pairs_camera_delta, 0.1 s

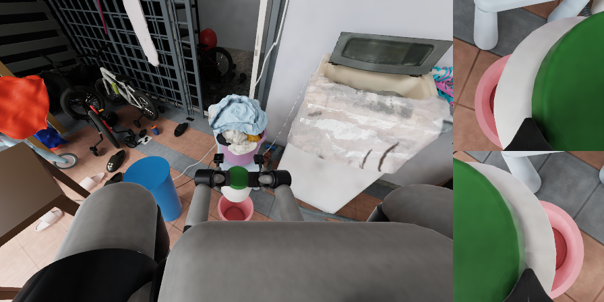R 123 139 745, -24 18 96, 97 4 23, 0. L -11 134 742, 26 17 95, 97 -4 -25, 0. Base. Camera 1171, 0 -69 -73

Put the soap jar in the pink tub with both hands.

R: position x=+0 y=+10 z=+10 rotation rx=+0.0 ry=+0.1 rz=+0.0 | L: position x=+0 y=+10 z=+10 | base forward=+0 left=+0 turn_left=+0.0
